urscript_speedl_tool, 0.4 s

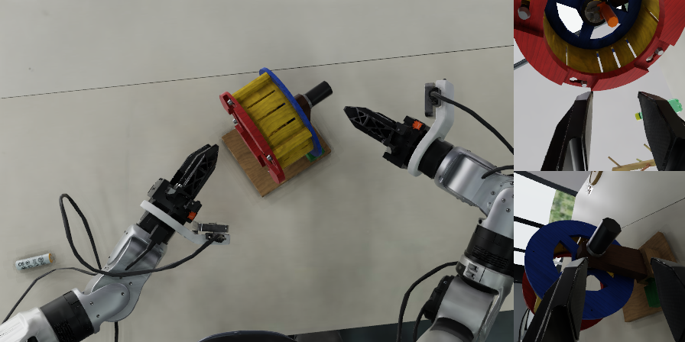R 134 789 289, -75 29 60, 48 86 19, 44. L -61 801 238, 55 -6 83, -33 90 28, 33. Camera 919, 0 97 26, 100 0 0

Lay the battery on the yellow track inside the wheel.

speedl(in_tool([0.012, -0.003, -0.041, -0.46, -0.18, -0.83]), a=5) # right
rq_move(116) # right
speedl(in_tool([-0.088, 0.064, -0.082, -0.90, -0.20, -0.50]), a=5) # left
rq_move(136) # left
